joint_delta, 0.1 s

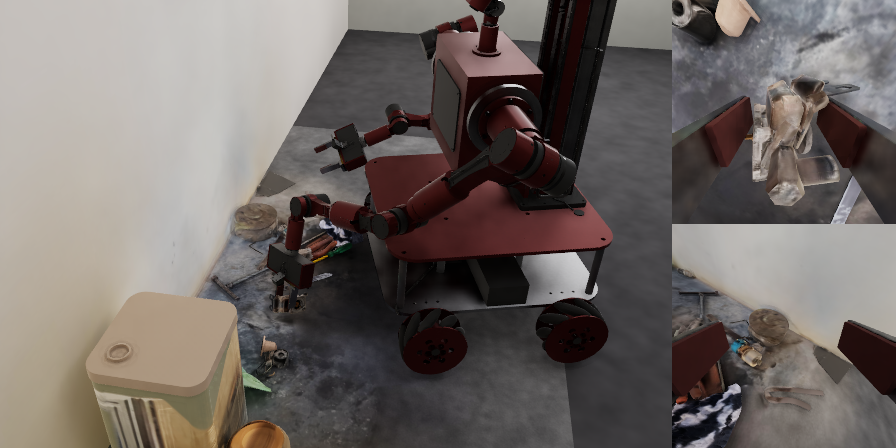R joints 71 -67 -84 -116 14 31 -8, 385 -428 256, 92 -1 -39, 12 -95 30, 92. L joints -121 -120 142 -32 8 79 -92, 534 78 81, 17 23 -96, 57 -82 -9, 54. Camera 537 1561 1355, -8 -82 -56, -99 10 0

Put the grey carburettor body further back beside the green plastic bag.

L491510517494477493621459
